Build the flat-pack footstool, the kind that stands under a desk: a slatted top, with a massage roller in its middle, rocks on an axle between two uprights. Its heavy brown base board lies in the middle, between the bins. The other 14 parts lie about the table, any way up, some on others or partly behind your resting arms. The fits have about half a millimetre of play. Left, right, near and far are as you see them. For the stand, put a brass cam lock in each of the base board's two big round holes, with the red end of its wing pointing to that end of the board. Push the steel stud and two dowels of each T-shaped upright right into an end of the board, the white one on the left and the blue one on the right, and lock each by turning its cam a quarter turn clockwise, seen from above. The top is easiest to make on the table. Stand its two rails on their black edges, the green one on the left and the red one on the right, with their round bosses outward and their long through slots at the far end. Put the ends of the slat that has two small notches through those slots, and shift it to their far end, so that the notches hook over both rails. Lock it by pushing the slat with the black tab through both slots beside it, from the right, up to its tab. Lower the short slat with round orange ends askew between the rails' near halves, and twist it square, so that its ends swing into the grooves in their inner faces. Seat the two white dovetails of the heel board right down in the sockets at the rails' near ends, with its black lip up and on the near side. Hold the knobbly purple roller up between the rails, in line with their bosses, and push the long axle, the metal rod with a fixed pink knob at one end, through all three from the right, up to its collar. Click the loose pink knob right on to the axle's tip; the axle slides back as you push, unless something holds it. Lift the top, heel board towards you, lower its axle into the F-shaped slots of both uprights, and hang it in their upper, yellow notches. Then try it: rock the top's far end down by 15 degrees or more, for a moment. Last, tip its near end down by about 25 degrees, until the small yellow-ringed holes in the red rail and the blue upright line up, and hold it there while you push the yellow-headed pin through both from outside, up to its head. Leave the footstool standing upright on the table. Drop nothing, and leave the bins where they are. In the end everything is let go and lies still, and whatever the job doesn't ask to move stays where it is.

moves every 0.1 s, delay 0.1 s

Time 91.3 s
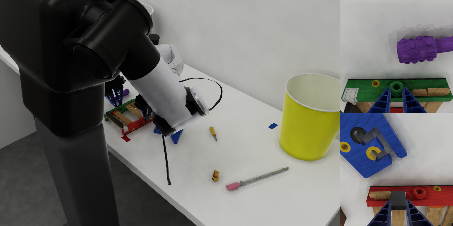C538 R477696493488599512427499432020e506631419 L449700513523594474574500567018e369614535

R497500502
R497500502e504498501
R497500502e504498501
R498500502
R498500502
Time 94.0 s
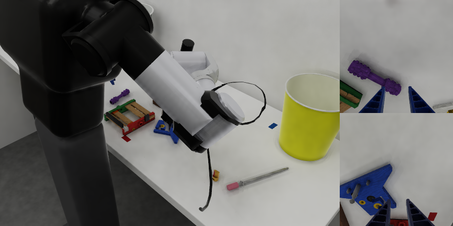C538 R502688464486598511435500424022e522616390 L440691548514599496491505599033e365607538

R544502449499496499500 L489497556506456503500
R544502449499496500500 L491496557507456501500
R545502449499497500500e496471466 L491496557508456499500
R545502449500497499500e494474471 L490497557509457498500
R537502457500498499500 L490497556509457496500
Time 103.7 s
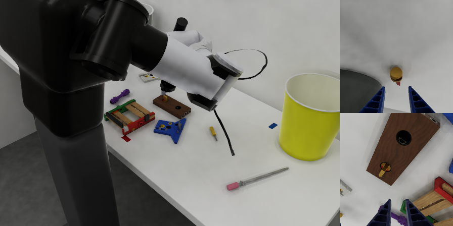C538 R492681511482590539483536408021e528611421 L429696606495587550401501488033e390634519

R488484472524470487500e507496445 Le515507488
R488483472524471486500
R490483472524472484500
R488484471524474482500
R489484471525476481500
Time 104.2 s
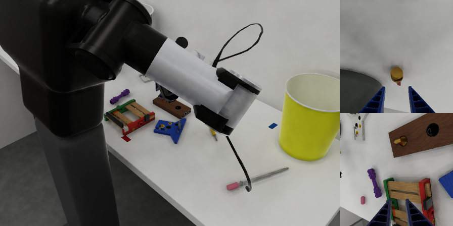C538 R488672498477572566545568442021e531606394 L429696606495587550401501488033e393635516

R488484470525478480500
R489485470525480478500e485486454 Le507503495
R489488475520484482500 Le507502495
R493490481516489485500
R497492488511494490500
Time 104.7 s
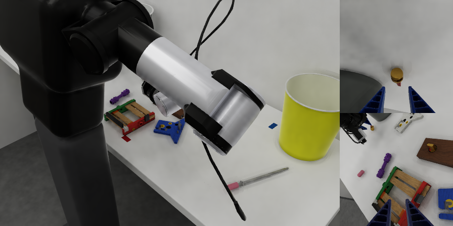C538 R483664485472549583583556495021e527598373 L429696605495587549401501488033e394636515

R498496492506497495500
R500497497503498497500
hold
hold
hold
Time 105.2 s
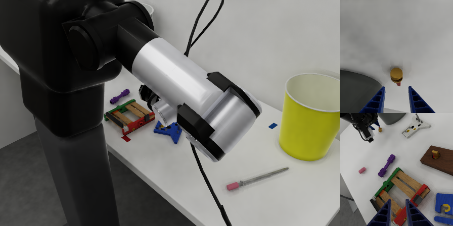C538 R482663482472544585587550503021e524597368 L429696605495587550401501488033e395636515

hold
L500505504
L499510507
L498508505
L498506504
L499506505
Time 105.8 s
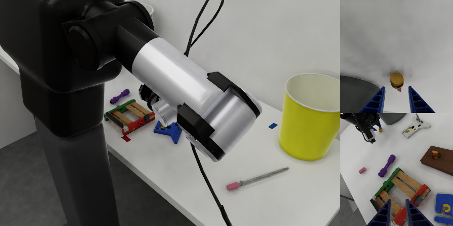C538 R482663482472544585587550503021e524597368 L429699607495587550401501489033e396635516

L499506504
L499506503
L499504503
L498504503
L499504504
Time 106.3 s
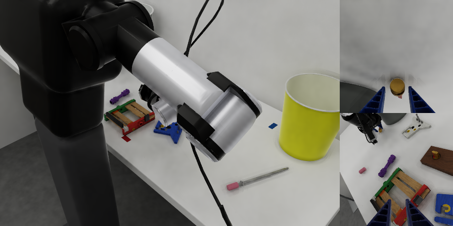C538 R482663482472544585587550503021e524597368 L429702609495587549401501489033e396635517

L499504503
L499502502500500500475
L499500501500500500475
L499499501500500500486
L499499501500500500489
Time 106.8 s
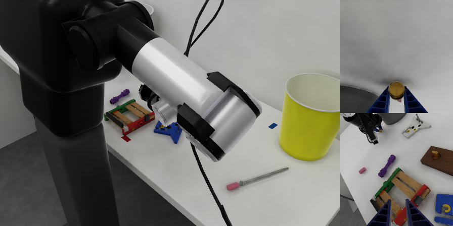C538 R482663482472544585587550503021e524597368 L429703610495587549401501489020e397634518

L499499501500500500489
L500500500500500500489
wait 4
L501490498499501501490
L502479496498503501490
L512479474490518505490
L520485451482531509490
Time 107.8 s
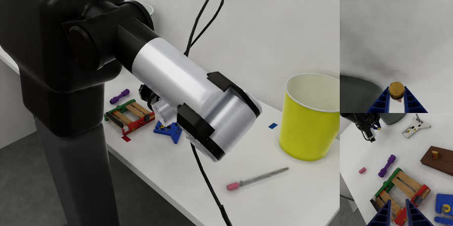C538 R482663482472544585587550503021e524597368 L430698607496589545400498496020e396634519

L525486445480536507490
L524485446480536505490
L523485446482537502490
L526485446482538498490
L524486446483538496490
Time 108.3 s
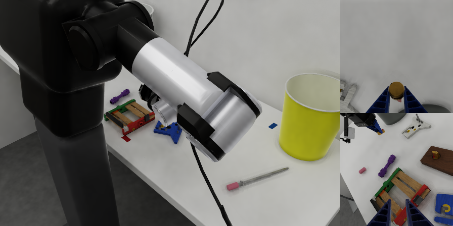C538 R482663482472544585587550503021e524597368 L443691577507599508421500561020e391631523

L524486446484538493490
L524486445484537490490
L524486446485537488490e498490513
L524487446486536485490e496491512
L522488446486535483490
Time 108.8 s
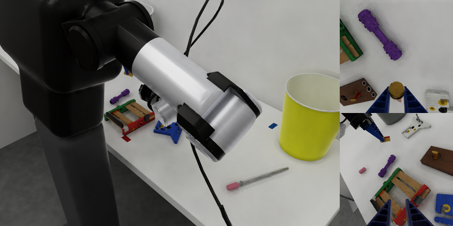C538 R482663482472544585587550503021e524597368 L456683547517594469484533593020e392628528

L523487444486533479490
L524487444487532477490e505499502
L524487443488530474490e504499501
L523488445489528473490
L523488444488526470490
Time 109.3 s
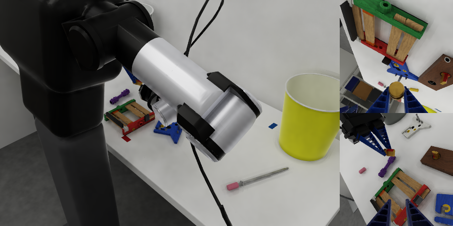C538 R482663482472544585587550503021e524597368 L468675517525573436556543571020e395628528

L525486444488524468490
L520489453491518473490e510502496
L517491462493513478490e506499500
L508497477496508486490
L506497484497505491490
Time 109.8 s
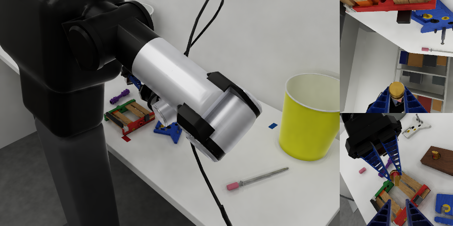C538 R482663482472544585587550503021e524597368 L478669493529547416591514539020e401630524

L503499493498502496490
L501499497e500498504
Le498497505
hold
hold
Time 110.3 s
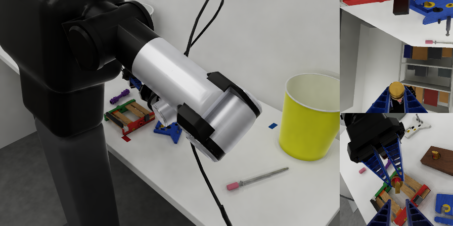C538 R482663482472544585587550503021e524597368 L479669490529543414593510536020e402631524

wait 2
R497503506
R495505511
R496504508
R498505506
R498505507
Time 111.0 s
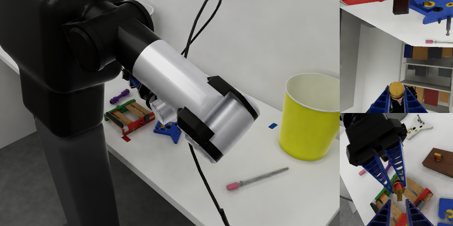C538 R481663485471544585587550504021e524600370 L480669490529543414593510536020e402630524

R497504506
R497504505
R498504504
R499504504
R498504505
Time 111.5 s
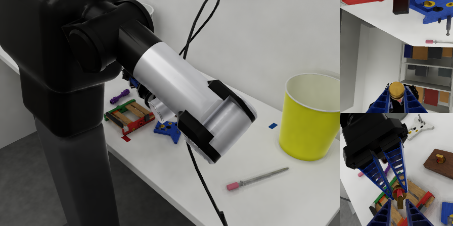C538 R480665488471544585587550504021e523604373 L480669490529543414593510536020e402630524

R498504504
R499503502500500501480
R500502500500500501480
R500501500500500500492
R499501499500500500494
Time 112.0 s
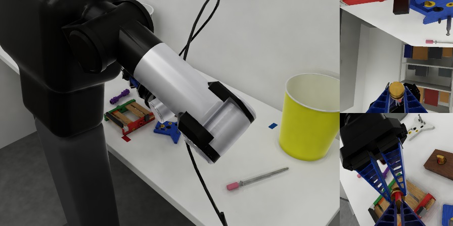C538 R480666490471543585587550504007e523605374 L479669490529543414593510536020e402630524

R499501499500500500494
R499500500500500500494
hold
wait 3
L501500500500500500514
L501500500500500500514
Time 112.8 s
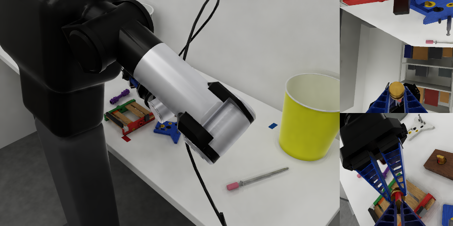C538 R480666490471543585587550504007e523605374 L479669490529543414593510536021e402630524

L500500500500500500510
hold
hold
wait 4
L497496509
L494491518
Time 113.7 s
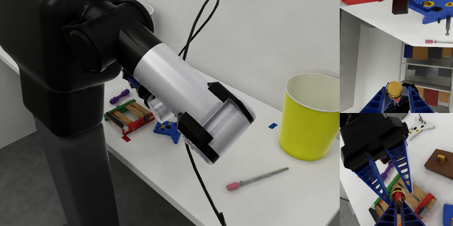C538 R480666489471543585586550504007e523605374 L479668491528543414593510536032e401630525

L489489531506500500500
L485489538510501500500e486478528
L481496543521504499500e479471533
L476504544531507500500
L474504542533509501500
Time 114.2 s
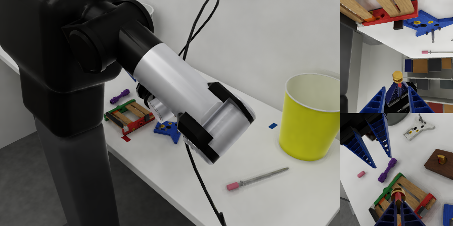C538 R480666489471543585586550504007e523605374 L471665509526561425594502534032e395621536

L475503543533510502500
L475503543533510503500e483466522
L475503543532511503500e484465520
L473504543531512505500
L474503543531512507500
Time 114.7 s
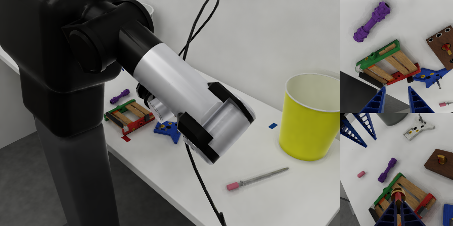C538 R480666489471543585586550504007e523605374 L458668533512595471599492515032e386606546

L479501535525510507500
L484500527519509505500e498480508
L489501519513506504500e498482507
L493501512508503503500
L498500505504502501500
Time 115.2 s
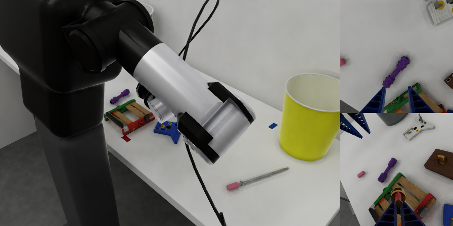C538 R480666489471543585586550504007e523605374 L448669548501600506600499498032e384597550

L499499502
hold
hold
hold
R505502502495504503494 L502503504503504496540
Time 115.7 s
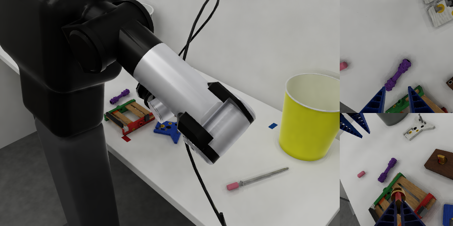C538 R480666489471543585586550504007e523606374 L448669549500600508600500497032e383596550

R509504505490508507494 L504507506504508493540
R516504511483516512494 L505515509508516487534
R523507514476522517494 L509520514512522482515
R525505517475523518494 L506523511514522483505
R527505518474524517494 L507523512516521483500
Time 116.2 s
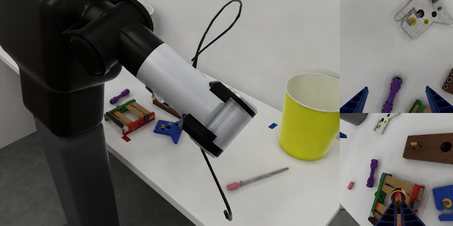C538 R488670493482565574568563463007e526608383 L453675555527594521593480469079e371595547

R527506517474524517494 L505524510517521484500
R528506518474524517494 L504524511519520485500
R528510518474526515494e501506554 L504525511521518486500
R526511519474528512494e496507557 L504526511522517486500
R517516519475530503494 L504526513523515487500
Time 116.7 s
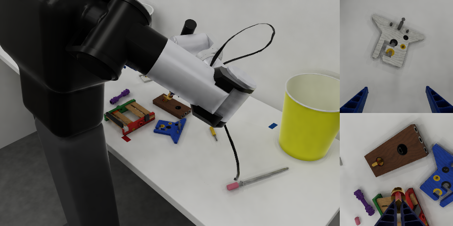C538 R501675500485590542518544412007e530610409 L459685562565568534564476427079e358603534

R514519521477530494494 L503526516525512487500
R504522518478527490494 L501522515521508489500e510555436
R506523517478528487494 L496520514516504492500
R503520514482523489494 L498511512511502494500
R504517510486518491494 L497509507506500497500
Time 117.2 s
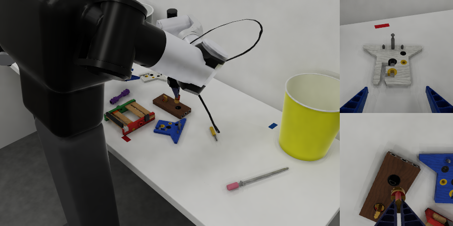C538 R506686510509599504469507405007e519610442 L463694568584537539543497410079e360627508

R505515504491510495494 L498504505503500499500
R502513501497503498494 L500501502
R502509498
R498504499e501497502
Re501496502
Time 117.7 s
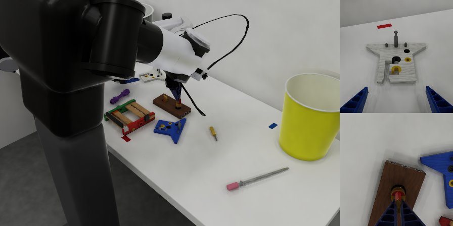C538 R507692512515599493457500410007e510609453 L463696569585534540543499410079e363631504

R502500500
hold
hold
hold
hold
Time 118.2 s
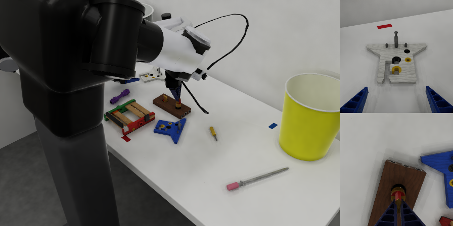C538 R507692512516598493457500410007e510608454 L463696569585534540543499410079e363631504

R499502499499503500494
R499505500499506500494
R499505501500509500494
R500503502501512500494
R499504501500513500494
R498504501500512500494
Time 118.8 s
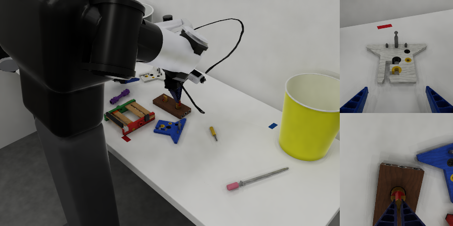C538 R507694512514598490443500418007e509608455 L463696569585534540543500410079e363631504

R500505500500509500494e500495503
R500505500500507500494e501495503
R501505501500504500494
R500506501500503500494
R500506500
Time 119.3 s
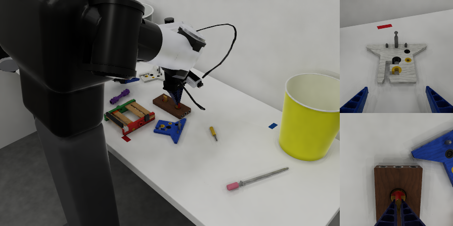C538 R507696512512598487432499426007e507608456 L463696569585534540543500410079e364631504

R500503500
hold
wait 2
R500500500500501500514 L508503504
R500500500500500500510 L516506508
R500500500500500500506 L524509510
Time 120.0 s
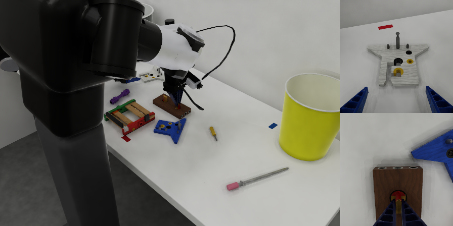C538 R507697512512598487431499427013e507608456 L465696571585534541543500410079e366631506

L526512511
R498489501 L527511511
R497479503 L526511510
R500474489503495506540 L519509507
R503474472505490511540e549495459 L512506505
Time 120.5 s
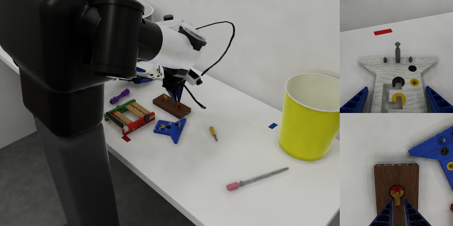C538 R506692511511599488432498426023e510607453 L477701577585534541543500410079e379635511

R510488452506485515540e552501436 L505504502500499500473
R508500445509481518531 L502501500500499500473
R510509438510483519518 L500502499499500500485
R510510441511484518506 L499502499500500500487
R508513452509488514500 L500502499500500500487
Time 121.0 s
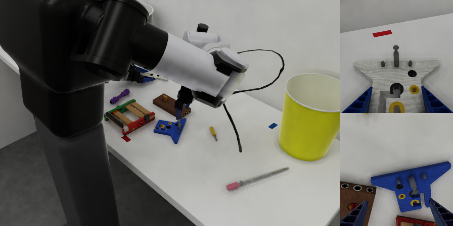C538 R511690485482598502459494409080e530608421 L480702578585533541543500410066e383636512

R507515463508491510500 L500501498499500500487
R504511477505494507500 L499502499
R505507484502498504500 L499502499
R502502496
R502501498
